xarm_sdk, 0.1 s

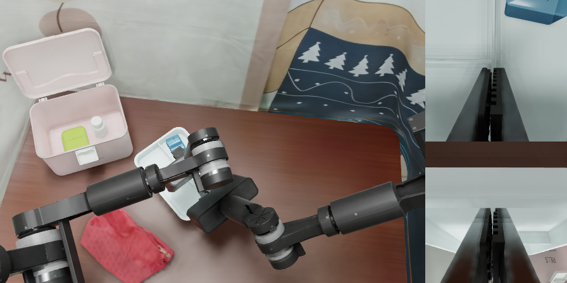R 433 18 61, 43 44 -79, -72 69 -1, 2. L 476 64 64, 14 17 -98, 73 -68 -2, 2. Camera 70 -43 1045, 46 5 -89, 11 -99 0
right.set_servo_cartesian([433.4, 18.4, 61.0, -179.4, 37.7, -133.2])
right.set_gripper_position(20)
left.set_servo_cartesian([476.4, 63.6, 63.7, -179.0, -12.6, 46.6])
left.set_gripper_position(19)

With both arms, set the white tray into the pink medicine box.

right.set_servo_cartesian([442.7, 20.8, 109.7, -179.6, 38.1, -127.5])
right.set_gripper_position(0)
left.set_servo_cartesian([480.1, 68.3, 110.2, -179.6, -12.5, 52.7])
left.set_gripper_position(0)
